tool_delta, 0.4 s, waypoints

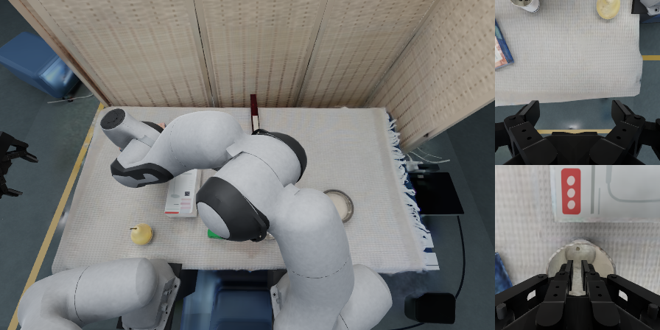R -352 810 349, -1 100 1, -2 1 -100, 12. L -583 551 210, 0 100 0, -6 0 -100, 85. Camera 884, 0 91 40, 100 -1 0

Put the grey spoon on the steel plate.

R502502438499501500500 L500500500500500500500
